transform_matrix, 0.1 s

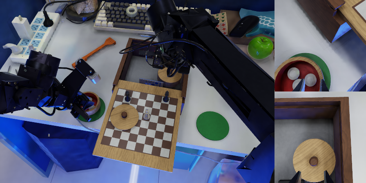R 517 -66 123, 49 -5 -87, -10 -100 0, 25. L 404 152 67, 46 -43 -78, -66 -76 3, 17. Camera 75 -28 605, 57 8 -82, 13 -99 0
right matrix: 0.864 -0.099 0.493 0.517 -0.086 -0.995 -0.049 -0.066 0.495 0.000 -0.869 0.123; gripper: 0.025
left matrix: 0.599 -0.655 0.460 0.404 -0.496 -0.755 -0.429 0.152 0.629 0.029 -0.777 0.067; gripper: 0.017

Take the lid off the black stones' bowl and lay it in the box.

right matrix: 0.865 -0.100 0.492 0.517 -0.087 -0.995 -0.049 -0.066 0.495 -0.001 -0.869 0.123; gripper: 0.027
left matrix: 0.498 -0.785 0.368 0.408 -0.615 -0.619 -0.488 0.180 0.611 0.017 -0.791 0.077; gripper: 0.018
